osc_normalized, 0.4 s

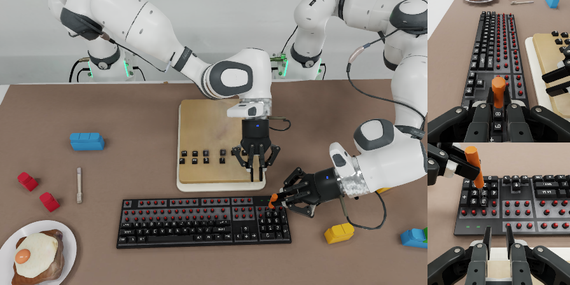R 610 122 86, 74 1 -67, 0 -100 -2, 22. L 698 160 115, 0 -82 -57, -100 0 1, 14. Camera 1059 -31 876, -58 4 -81, 4 100 2

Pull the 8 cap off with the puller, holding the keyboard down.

[0.137, 0.132, -0.108, 0.000, 0.000, 0.000, 0.49, -0.002, 0.003, -0.039, 0.000, 0.000, 0.000, 1.00]
